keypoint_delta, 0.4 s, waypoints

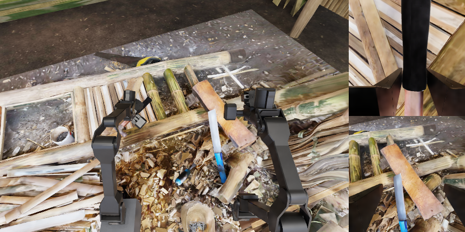R 289 621 462, 1 64 77, 100 -1 0, 86. L -233 904 608, -10 88 46, 76 37 -54, 28. Camera 1100, 1 83 56, 100 -1 0

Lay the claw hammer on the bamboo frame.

R500500500 L496516565461485520500504485
